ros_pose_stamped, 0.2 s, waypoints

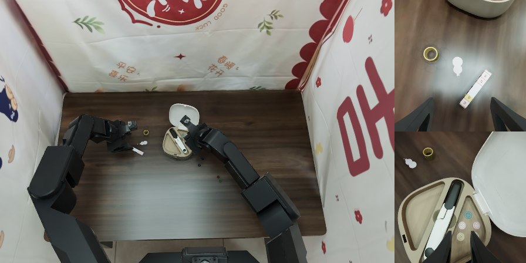R 551 39 82, 41 51 -75, 77 -64 -1, 19. L 547 260 58, 9 -50 -86, -98 -18 0, 59. Camera 56 24 1254, 40 -2 -91, -2 -100 1
right_pose: {position: {x: 0.5510, y: 0.0386, z: 0.0819}, orientation: {x: -0.849, y: -0.396, z: -0.315, w: 0.153}}
right_gripper: {position: 0.0194}
left_pose: {position: {x: 0.5465, y: 0.2599, z: 0.0579}, orientation: {x: 0.743, y: -0.616, z: 0.201, w: 0.168}}
left_gripper: {position: 0.0589}

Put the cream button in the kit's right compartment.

right_pose: {position: {x: 0.5838, y: -0.0205, z: 0.0753}, orientation: {x: -0.812, y: -0.404, z: -0.378, w: 0.187}}
right_gripper: {position: 0.0251}
left_pose: {position: {x: 0.5467, y: 0.2598, z: 0.0581}, orientation: {x: 0.743, y: -0.616, z: 0.201, w: 0.168}}
left_gripper: {position: 0.0597}
